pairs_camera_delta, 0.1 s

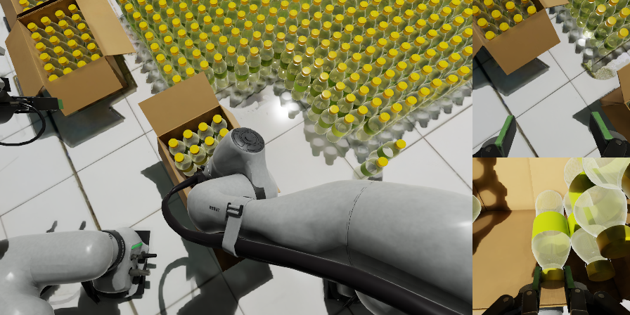R -105 135 752, -38 50 78, 49 82 -29, 30. L -467 -127 607, 3 -21 98, 100 -1 -4, 91. Camera 929, -4 -28 -96

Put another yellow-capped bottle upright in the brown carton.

R: position x=+3 y=+5 z=+6 rotation rx=+1.6 ry=-0.4 rz=-0.1 grip=-30
